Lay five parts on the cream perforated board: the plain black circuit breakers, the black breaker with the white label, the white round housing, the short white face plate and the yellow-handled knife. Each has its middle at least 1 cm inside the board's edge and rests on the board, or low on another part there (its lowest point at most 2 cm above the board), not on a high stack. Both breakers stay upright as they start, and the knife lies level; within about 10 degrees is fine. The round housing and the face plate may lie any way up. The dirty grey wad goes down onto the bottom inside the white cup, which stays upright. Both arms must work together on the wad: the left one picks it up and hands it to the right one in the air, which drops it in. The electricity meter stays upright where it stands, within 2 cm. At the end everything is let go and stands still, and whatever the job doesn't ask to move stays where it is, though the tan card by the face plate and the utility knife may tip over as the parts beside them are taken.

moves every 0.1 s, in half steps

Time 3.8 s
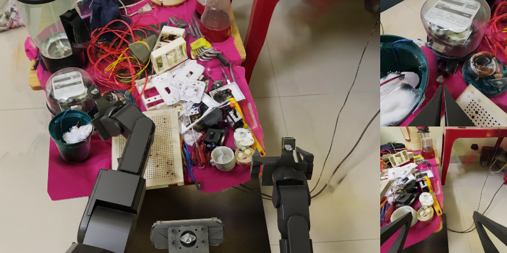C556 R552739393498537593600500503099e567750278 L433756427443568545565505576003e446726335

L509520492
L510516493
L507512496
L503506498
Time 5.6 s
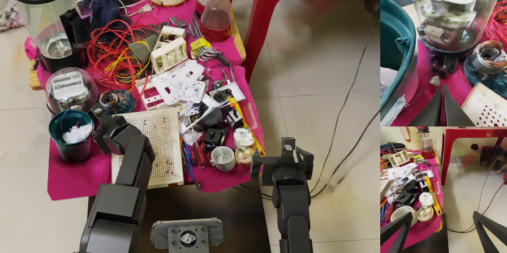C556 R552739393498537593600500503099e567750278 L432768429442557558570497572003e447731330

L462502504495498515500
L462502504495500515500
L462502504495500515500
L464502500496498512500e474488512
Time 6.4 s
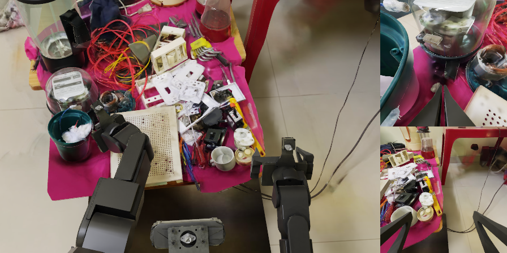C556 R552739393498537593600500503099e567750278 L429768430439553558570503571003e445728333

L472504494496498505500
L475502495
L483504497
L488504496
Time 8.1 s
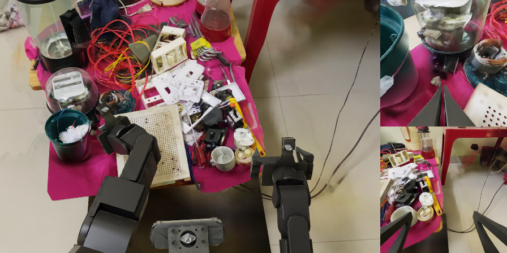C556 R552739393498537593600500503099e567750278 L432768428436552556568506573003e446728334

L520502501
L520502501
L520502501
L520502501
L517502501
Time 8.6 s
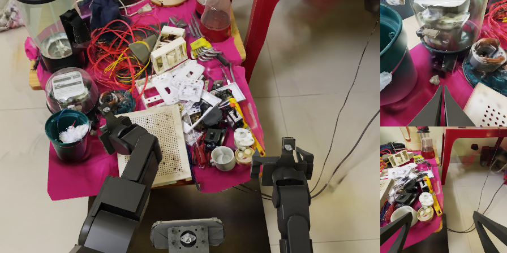C556 R552739393498537593600500503099e567750278 L434768429436552556569506572003e447728334

L510502501
hold
hold
hold
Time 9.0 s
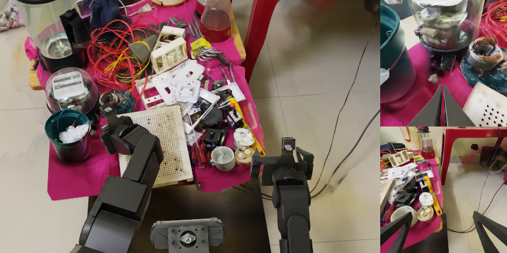C556 R552739393498537593600500503099e567750278 L434768429436552557569506572003e447727334

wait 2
L502492499502496499500
L502484499501494497500
L485484503
L471482510502498499500
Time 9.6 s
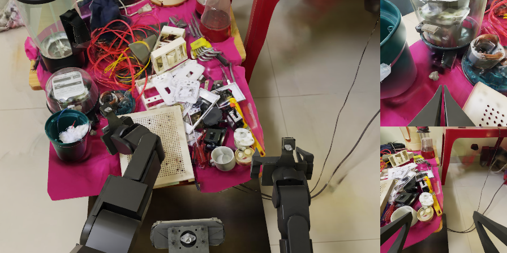C556 R552739393498537593600500503099e567750278 L435768428437555554568505573003e447727334

L459482510
L454484511
L449486510504494502500
L449488507502494503500e467486512
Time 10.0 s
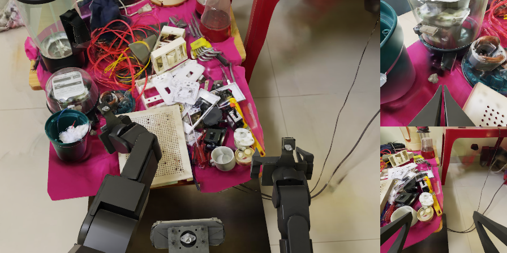C556 R552739393498537593600500503099e567750278 L434768429438556555568503573003e446727335

L448494505502494503500e467486512
L444492506501496509500
L453492505501494504500
L460494505
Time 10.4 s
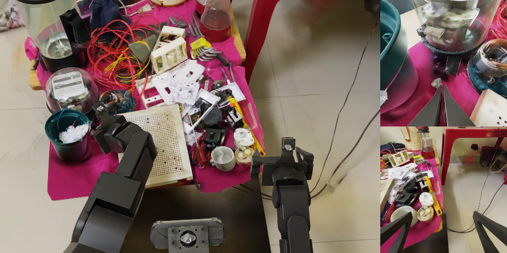C556 R552739393498537593600500503099e567750278 L430769429438556554568504574003e443726336

L461496502
L462492501501496504500
L462490501502496503500
L462490501502496503500
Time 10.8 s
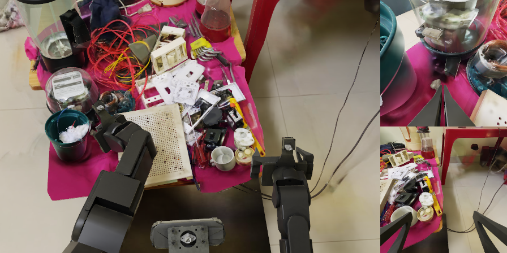C556 R552739393498537593600500503099e567750278 L430769430438556554568504573003e443725336

L462490501503494505500
L467488500503494505500
L481492503
L492488505
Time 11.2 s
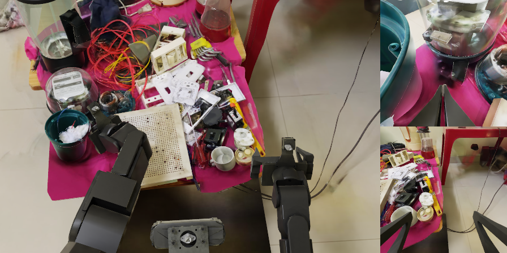C556 R552739393498537593600500503099e567750278 L426769429436555553567505574003e442725336

L495492503
L497494502
L497494502
L498496501
L498496501
hold
L495498503500500500524
L492500505500500500524
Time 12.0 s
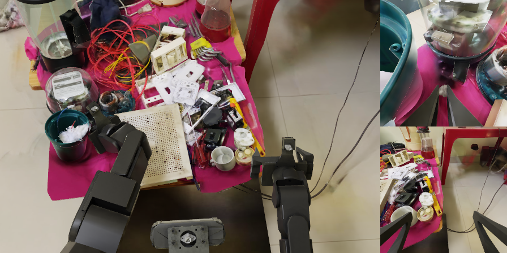C556 R552739393498537593600500503099e567750278 L426769429436555553566505575018e441725336

L493506507499500498514
L493514504495500496500
L497516502495500496500
L499516503495500496500
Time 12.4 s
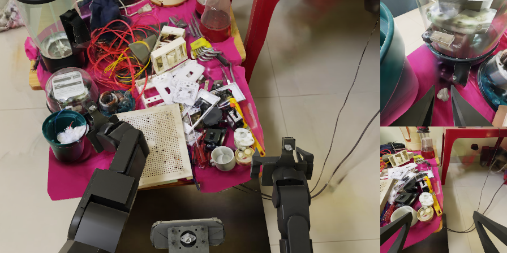C556 R552739393498537593600500503099e567750278 L424771430437557553566505575025e441724337

L501520502494498494500
L503520501495500496500
L508518497
L512510500
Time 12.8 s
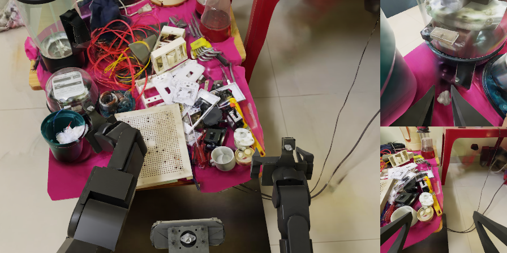C556 R552739393498537593600500503099e567750278 L423772431437558552566505575025e441723338

L512512500e503492508
L511512498
L507504500
L506506498
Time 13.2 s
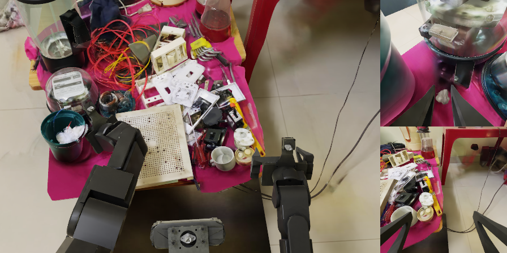C556 R552739393498537593600500503099e567750278 L424773431438559552566504575025e441722339

L506506498
L508508497
L506506498
L506504498
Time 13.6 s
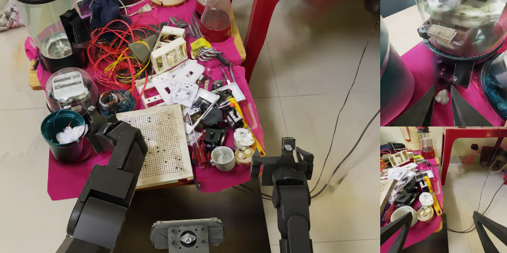C556 R552739393498537593600500503099e567750278 L424773431438559552566504575025e441722339

L503504498
L503502498
L503500501500500500474
L503500501500500500474
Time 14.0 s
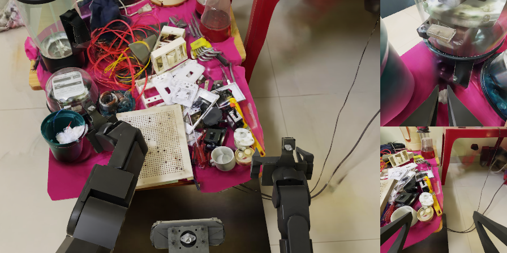C556 R552739393498537593600500503099e567750278 L424773431438559552566504575013e441722339

L500500500500500500487
L499502498500498500489
L500500500500500500489
L501504497497500499489
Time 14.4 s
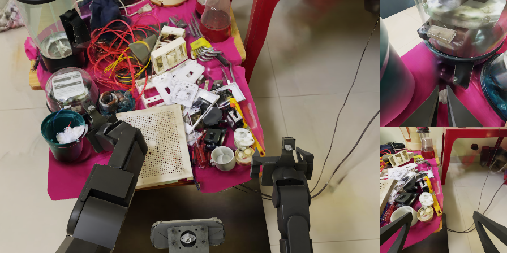C556 R552739393498537593600500503099e567750278 L424773431437558552566505575012e441722339

hold
hold
L499486498504500502490
L498474497506500506490
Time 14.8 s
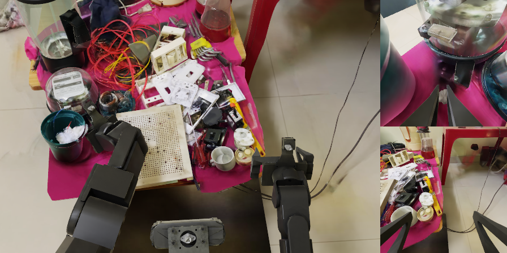C556 R552739393498537593600500503099e567750278 L424773430437559551566506575012e440722339

L507464496505502504490
L508454497503502498490
L530420495498502494490
L554394488491502489490
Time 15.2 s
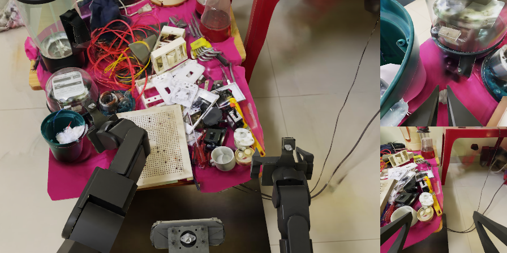C556 R552739393498537593600500503099e567750278 L428767425438566543564510576012e438723338

L552414506503506493490
L525448520512508500490
L503474512506502498490
L501480509
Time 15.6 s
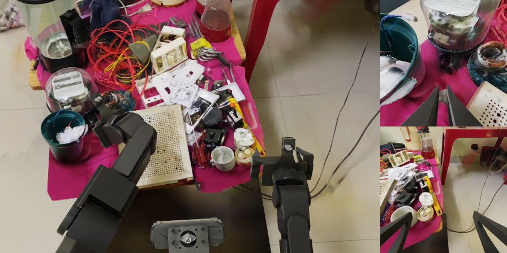C556 R552739393498537593600500503099e567750278 L432761425440567545566510575012e437722339

L499480510506500498490
L499480510507502500490
L499482510
L499488506
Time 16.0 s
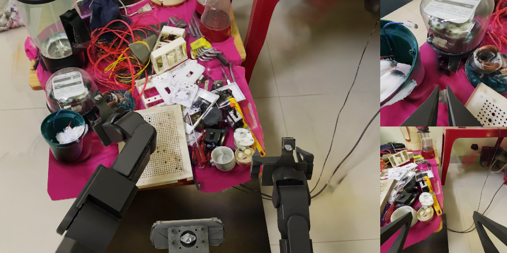C556 R552739393498537593600500503099e567750278 L433759426440565547567508574012e436722339

L498494501
hold
hold
hold
hold
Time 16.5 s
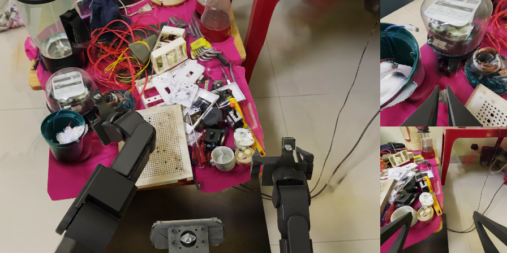C556 R552739393498537593600500503099e567750278 L432758426440565547567507574012e435722338

R483498504492492510460 L509488496505514497490
R467496508484486520460 L517476493511528495490
R449482517481478529460 L527456487522546497490
R433474525476472537479 L541458475523560495490
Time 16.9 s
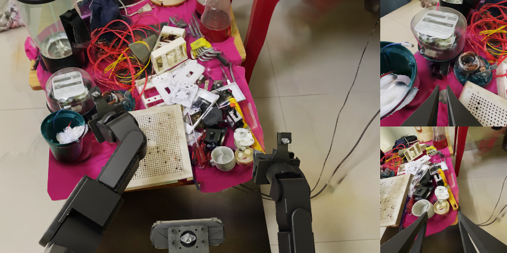C556 R543739393477549584597519515046e567750283 L436751427456561566582499557012e426725332

R435474528475474538495 L551448472528564491490
R435484528471474540500 L549438473531562492490
R430490524470472541500 L552446470527562490490
R430490524470472541500 L546454468527560490490
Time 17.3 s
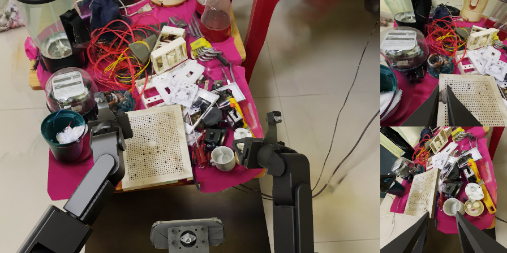C556 R528735396445554564582550528043e564748297 L448740423497547588599486510012e410729318

R431490526467472541500 L542464465526558492490
R429492527467472541500e499478572 L542474463524558494490
R428492528468472542500e508474571 L547482462524558494490
R431500522467468534500 L545488463523556495490
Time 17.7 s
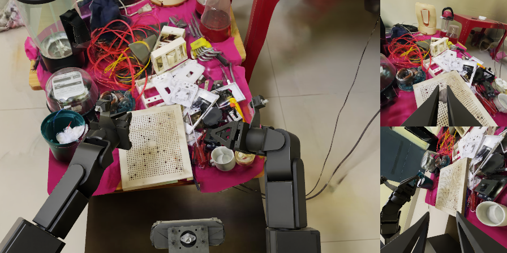C556 R513732400419544538555579528043e562745311 L460731415541526588591484462012e398726310

R431502522465470537500 L546496465520556494490
R423494524465470542500e488472565 L544508469518556495490
R416498517464470543500e488470563 L541514475518554498490
R427510512464468533500 L540504481519554497490
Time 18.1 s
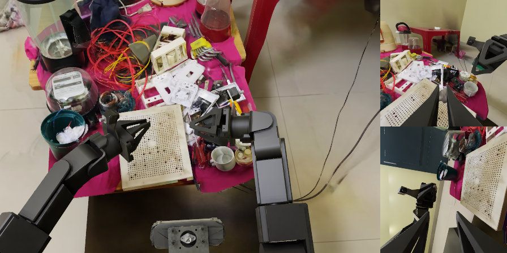C556 R498729402403522510523596517043e558740322 L474727405578507563563490423012e392720312

R438512507468472531500 L534506487516546499490
R436508504472476530500 L526514495513538501490
R448504501478482524500e495480532 L522514497507528500490
R464504504482488517500e514480529 L521516503503520501490
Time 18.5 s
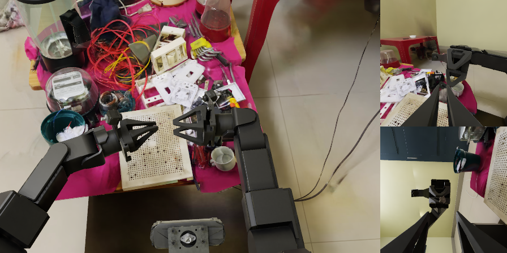C556 R487728402400500494500600503043e553737328 L478725402591501542542499409012e393714320

R491516501493492500500 L520514501502512499490
R502508506 L511514510
R503504505 L504514507
R503502505 L506514506e512512500
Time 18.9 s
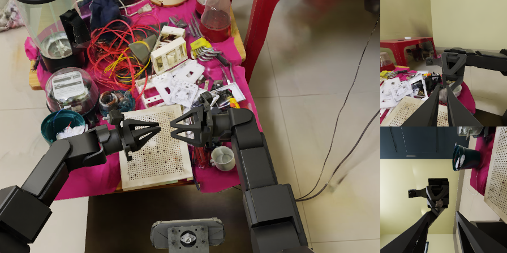C556 R486730402400500490500600500043e555735330 L479726401593500536536501407011e394713322

R505502504 L506512506e512512500
R503500505 L506508506
R503500505 L502508503
L498506501
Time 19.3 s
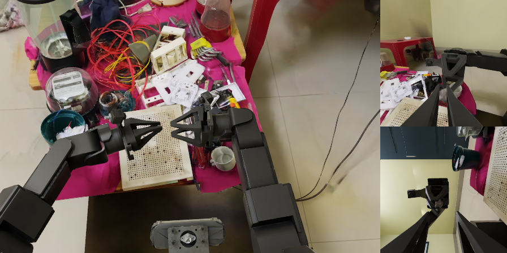C556 R486730402400500491500600500043e555735330 L480726402593499536536500407011e395714323

L500506500
hold
hold
L502504499
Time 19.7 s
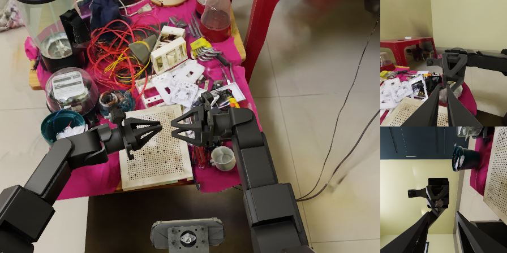C556 R486730402400500491500600500043e555735331 L480726402593499537537500407011e395714323

hold
hold
hold
R488492500
R476484504
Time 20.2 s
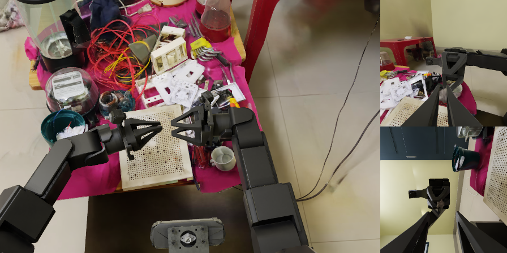C556 R486730403400500491500600499043e555735331 L480726402593499537537500407011e395714323

R469484501
R466488496e515486516
R467496490e524486515
R481512489502496492500
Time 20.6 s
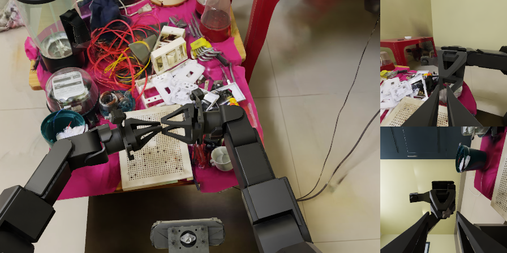C556 R480727403400499491499600499043e556733334 L480726402593499537537500407011e395714323

R491508497
R482502495
R481500493e518488512
R484502494e518488512
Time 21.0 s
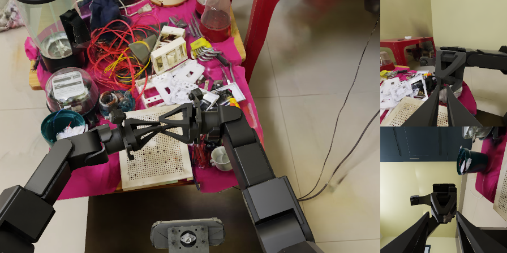C556 R478727403400498492498600499043e558732334 L480726402593499537537500407011e395714323

R496510493502496492500
R503504501
hold
hold
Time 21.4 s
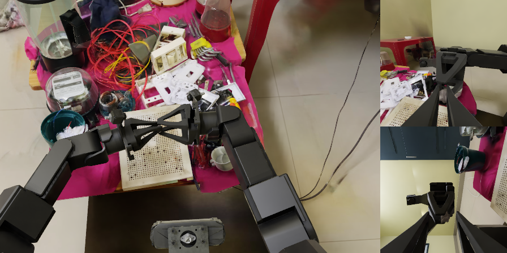C556 R478728403400500491500600499043e559731335 L480726402593499537537500407011e395714323

hold
hold
hold
R499500498500498500478
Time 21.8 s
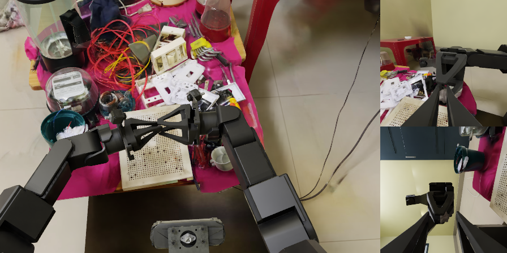C556 R478728402400500491500600500038e559731335 L480726402593499537537500407011e395714323

R499500498500498500478
R500500500500500500488
L500494500
L500494500
L500494500
L500496500
L500496500
L500494500
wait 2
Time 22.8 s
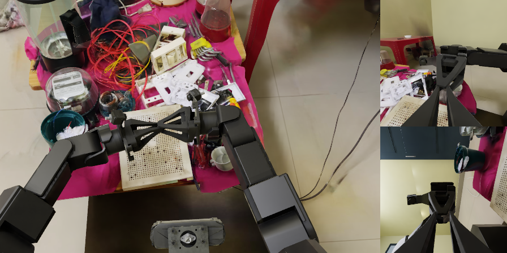C556 R478727402400500491500600500021e559731336 L480727402593500537537500407011e395715323

R500500500500500500487 L500500500500500500540
R500500500500500500487 L500500500500500500540
R499500498500500500491 L500500500500500500540
R499500496501498502491 L494502509498496501522
